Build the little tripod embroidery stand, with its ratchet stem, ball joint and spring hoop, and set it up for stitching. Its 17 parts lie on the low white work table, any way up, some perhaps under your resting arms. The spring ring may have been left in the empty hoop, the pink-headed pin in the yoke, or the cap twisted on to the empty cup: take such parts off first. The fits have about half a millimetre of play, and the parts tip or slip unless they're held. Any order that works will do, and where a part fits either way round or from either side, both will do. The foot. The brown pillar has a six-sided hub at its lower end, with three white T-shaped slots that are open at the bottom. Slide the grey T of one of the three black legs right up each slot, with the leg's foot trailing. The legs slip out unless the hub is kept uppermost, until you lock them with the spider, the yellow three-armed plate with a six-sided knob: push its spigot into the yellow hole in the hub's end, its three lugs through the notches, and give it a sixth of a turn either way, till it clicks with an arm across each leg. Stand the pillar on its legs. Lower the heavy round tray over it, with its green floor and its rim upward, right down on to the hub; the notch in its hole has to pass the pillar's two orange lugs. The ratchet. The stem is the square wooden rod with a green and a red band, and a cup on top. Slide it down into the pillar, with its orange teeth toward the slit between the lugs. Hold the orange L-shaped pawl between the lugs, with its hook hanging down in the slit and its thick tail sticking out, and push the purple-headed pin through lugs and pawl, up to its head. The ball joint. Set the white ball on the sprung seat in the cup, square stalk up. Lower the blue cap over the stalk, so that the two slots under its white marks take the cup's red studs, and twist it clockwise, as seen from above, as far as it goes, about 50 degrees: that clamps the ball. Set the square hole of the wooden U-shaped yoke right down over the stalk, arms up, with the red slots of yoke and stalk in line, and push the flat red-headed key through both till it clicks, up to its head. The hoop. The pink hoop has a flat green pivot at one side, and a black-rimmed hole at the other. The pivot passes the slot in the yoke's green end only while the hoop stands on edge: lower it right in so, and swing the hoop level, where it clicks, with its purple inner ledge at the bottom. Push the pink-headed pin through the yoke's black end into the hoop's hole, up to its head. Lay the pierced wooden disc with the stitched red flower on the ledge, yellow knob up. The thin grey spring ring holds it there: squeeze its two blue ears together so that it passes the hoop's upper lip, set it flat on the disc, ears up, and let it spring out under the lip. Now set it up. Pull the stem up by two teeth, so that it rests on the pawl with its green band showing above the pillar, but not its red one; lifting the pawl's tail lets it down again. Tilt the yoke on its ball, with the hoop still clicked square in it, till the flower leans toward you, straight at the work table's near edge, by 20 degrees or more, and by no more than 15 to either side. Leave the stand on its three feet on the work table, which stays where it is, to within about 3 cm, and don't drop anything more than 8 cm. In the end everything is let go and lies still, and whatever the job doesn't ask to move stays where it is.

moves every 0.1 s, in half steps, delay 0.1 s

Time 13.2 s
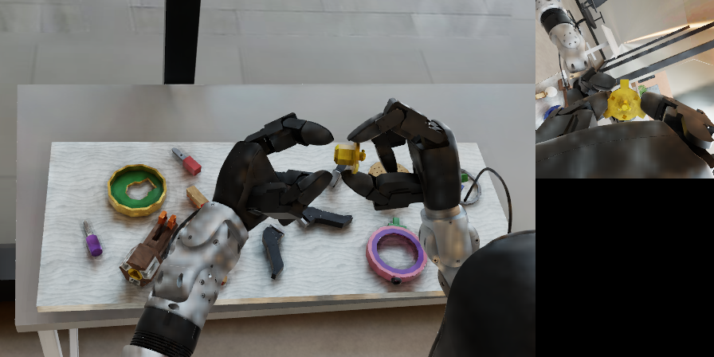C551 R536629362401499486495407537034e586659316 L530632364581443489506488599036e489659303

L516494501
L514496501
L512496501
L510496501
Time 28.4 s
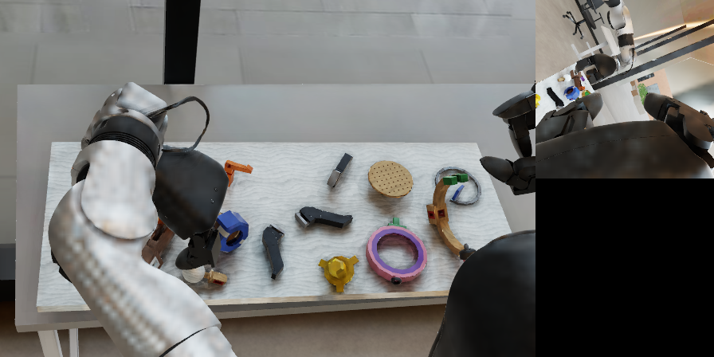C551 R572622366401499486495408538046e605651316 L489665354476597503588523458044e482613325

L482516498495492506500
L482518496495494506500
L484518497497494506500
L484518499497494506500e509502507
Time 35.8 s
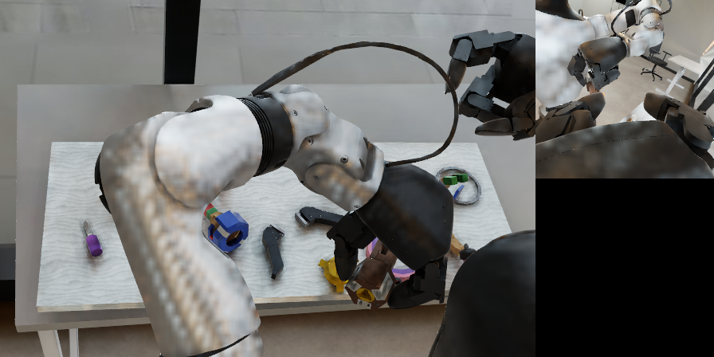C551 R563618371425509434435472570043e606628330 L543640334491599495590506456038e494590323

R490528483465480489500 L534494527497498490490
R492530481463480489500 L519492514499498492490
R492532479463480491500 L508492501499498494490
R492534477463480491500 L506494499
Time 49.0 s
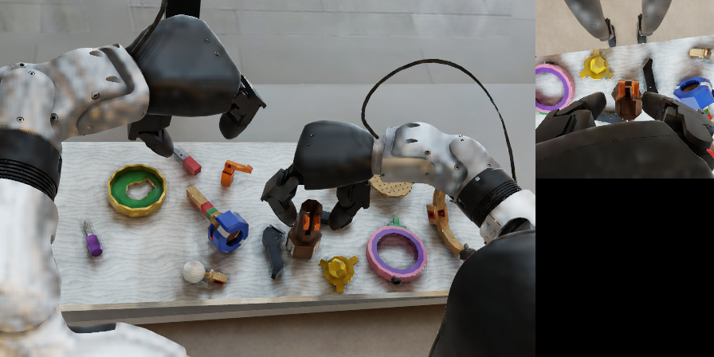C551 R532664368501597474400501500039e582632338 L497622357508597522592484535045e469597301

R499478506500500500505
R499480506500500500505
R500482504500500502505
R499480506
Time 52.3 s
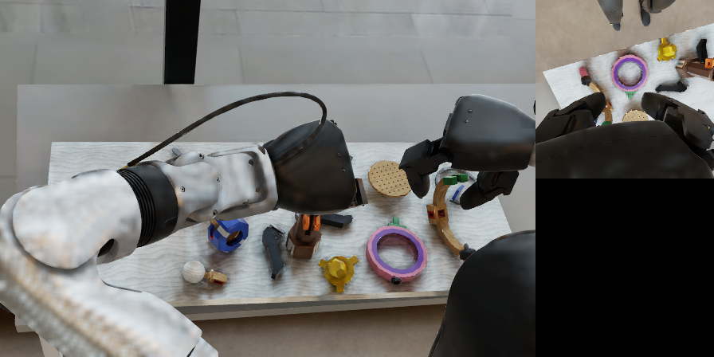C551 R568648366492599491401494515040e612628325 L528647358503588547600494504043e474601314

R526508496 L519536516512506505500e510530527
R522508498502504500500 L515518515512506503500
R516506499 L511510515510504503500
R512506501 L505512514508502503500
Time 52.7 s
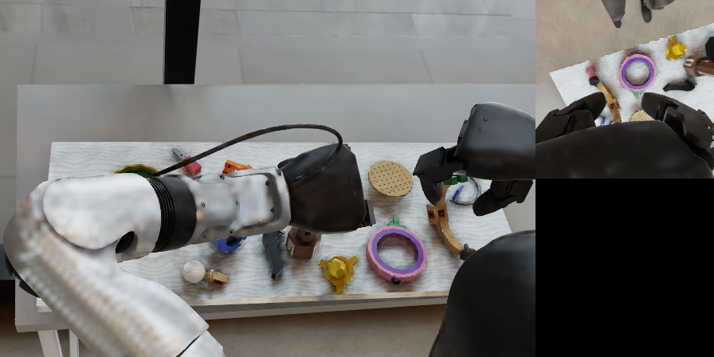C551 R571648366491599493401493516040e614628323 L530653360503587549600496501042e476606319

R510504501 L505514512506502501500
R510506501 L503512512
R508506501 L501514510
R508506501 L501514510
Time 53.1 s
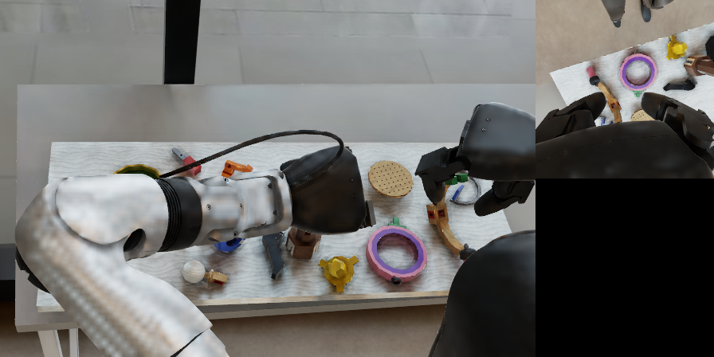C551 R571648366491599493402493516040e614628323 L531656362503586551600496501042e478608321

R506504501 L501514510
R504502500 L501508506
hold
hold
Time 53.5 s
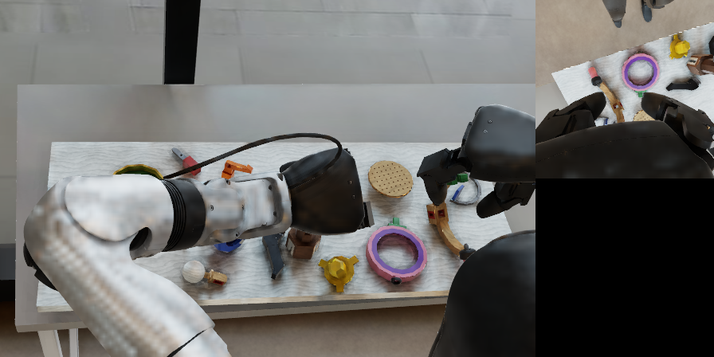C551 R572649366492599493402493517040e614628322 L531658363503586551600496501042e478609322

hold
hold
hold
hold
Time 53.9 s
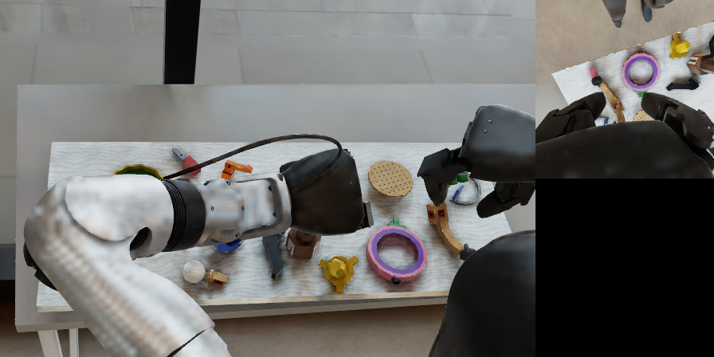C551 R572649366492599493402493517040e614628322 L531658363503586551600497501042e478609322

hold
L501510506
L501520514
L498524518
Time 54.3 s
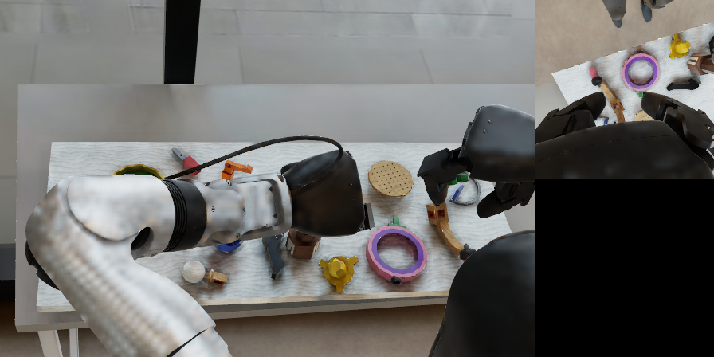C551 R572649366492599493402493517040e614628322 L532659364504586551600496499042e479610322

L494520518
L495514514
L497510512500500502500
L497508508
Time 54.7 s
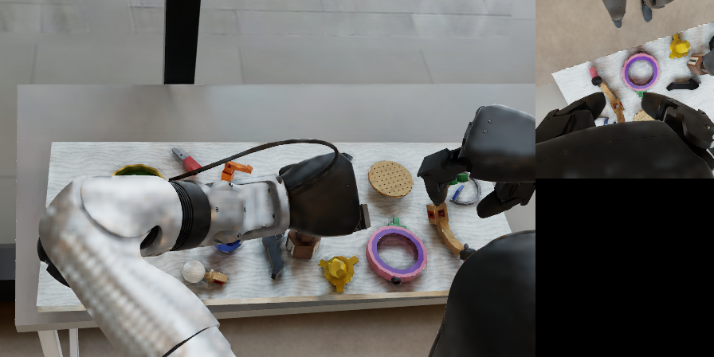C551 R572649366492599493402493517040e614628322 L532662366503585552600497500042e480611324

L498508504
L498504502
hold
L498502500498500500460
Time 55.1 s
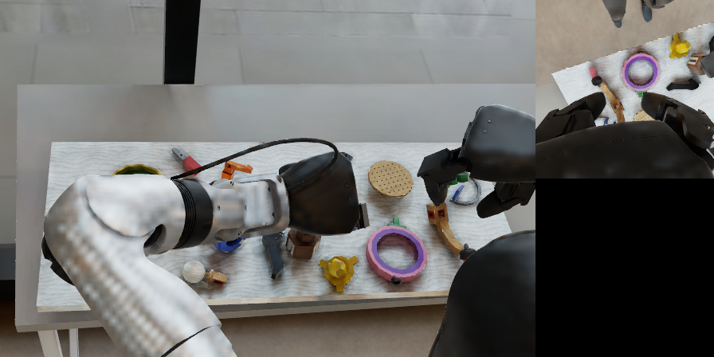C551 R572649366492599493402493517040e614628322 L532663367503585552600497499042e481612325

L498502500498500500460
L498502500500500500473
L498502500500500500481
L498502500500498500481
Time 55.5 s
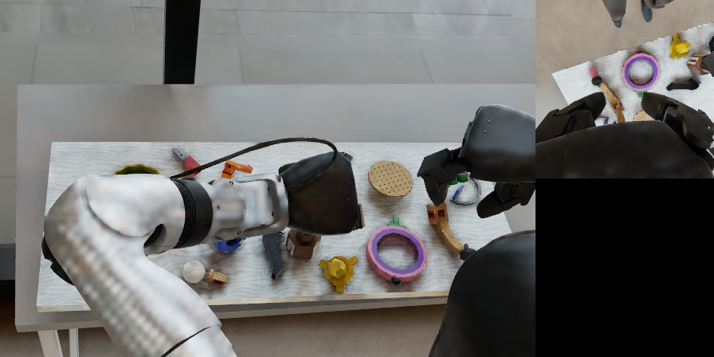C551 R572649366492599493402493517040e614628322 L532663367503586552600497499023e481612325

L498502500500498500481
L500494500
L498488500
L500478500
L502468500
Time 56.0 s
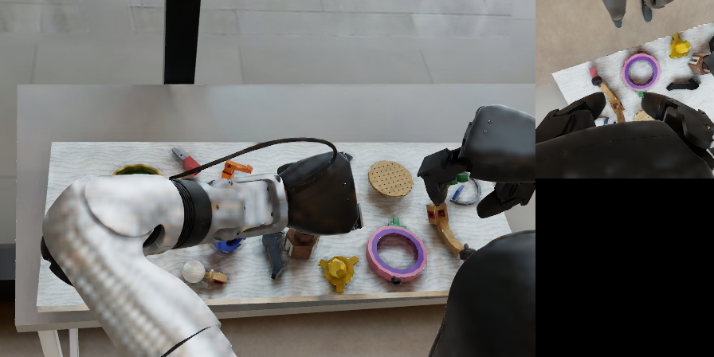C551 R572649366492599493402493517040e614628322 L531662367502586552600498500023e481611324

L504454502
L504448500
L504462500
L506480499
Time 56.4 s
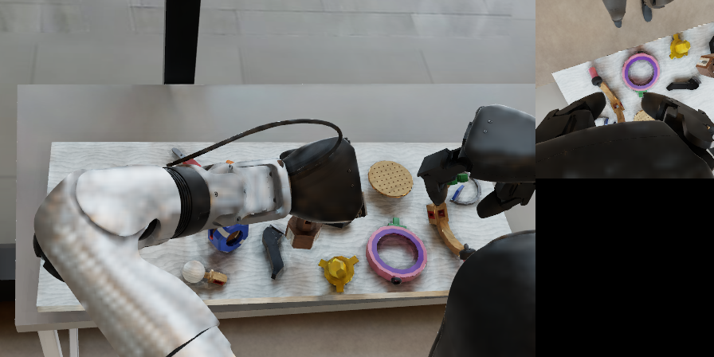C551 R572649366492599493402493517040e614628322 L531656367502586552600498500023e480608323

L504490500
L504488502
L504488502
L504488504
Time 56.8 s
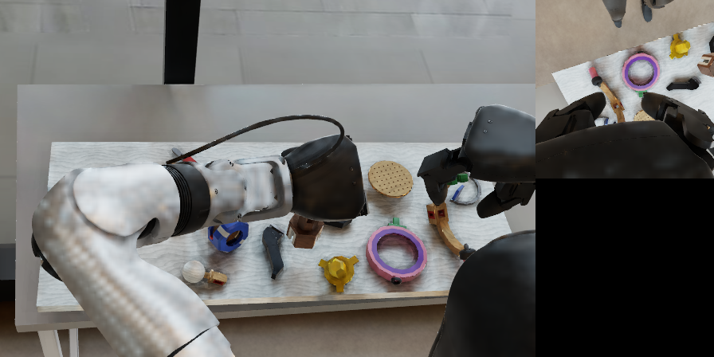C551 R572649366492599493402493517040e614628322 L531655366502586551600498500023e480607323

L502492502
L500496502
hold
hold
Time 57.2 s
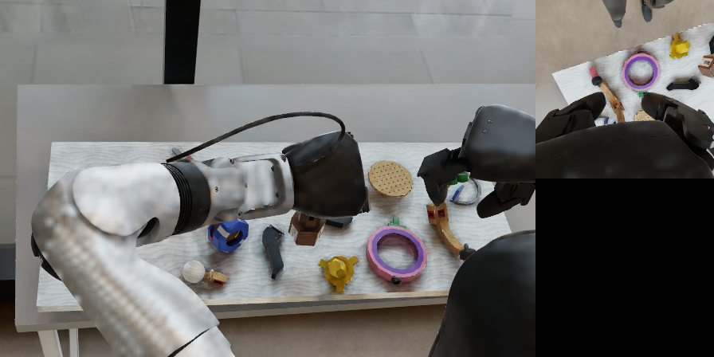C551 R572649366492599493402493517040e614628322 L531655367502586552600497500023e480607322

hold
L507490491491500493490
L514480479479498486490
L523480466470496479490
L528486458464494477490
L528490456460494474490
